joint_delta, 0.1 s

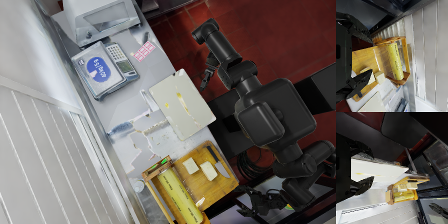R joints -5 -79 112 -101 33 20 -66, 42 -322 48, 67 54 -51, 51 17 85, 65. L joints 58 7 49 -160 27 48 -34, 259 333 253, 77 -23 -60, -26 -96 3, 95. Camera 431 -94 1454, -8 -14 -99, -89 46 0

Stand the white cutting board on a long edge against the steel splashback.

R624607398643414462392501
